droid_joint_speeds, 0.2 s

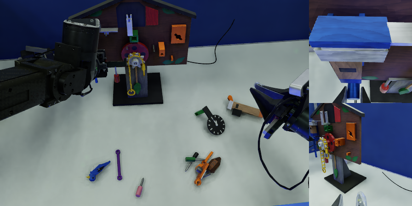R joints -11 95 21 85 -49 8, 370 -240 188, 77 63 8, 63 -77 0, 14. L joints -27 103 78 -5 -24 -11, 500 126 192, 87 -1 -50, -2 -100 -1, 14. Camera -43 22 618, 68 -6 -73, -9 -100 0

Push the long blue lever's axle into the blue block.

[0.00, 0.00, 0.00, 0.00, 0.00, 0.00, 0.85, 0.00, -0.01, -0.01, 0.00, 0.00, -0.01, 0.69]
